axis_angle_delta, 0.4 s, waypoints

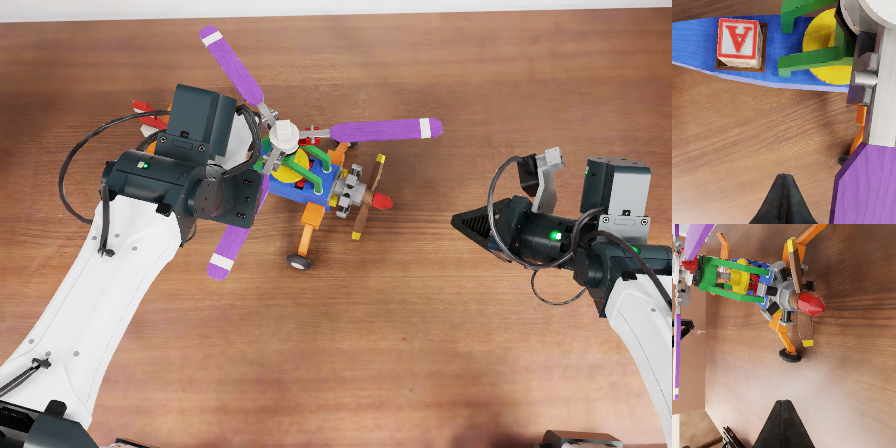R 301 -140 173, 42 76 -49, 0 -54 -84, 0. L 349 146 175, 39 -11 -91, -28 -96 0, 0. Camera 24 20 904, 36 0 -93, -3 -100 -1

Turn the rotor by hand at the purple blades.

right position: 0.0 0.0 0.0; rotation: 0.84 0.53 0.12 0.1
left position: -1.4 -1.6 4.0; rotation: -0.11 -0.28 -0.95 3.3
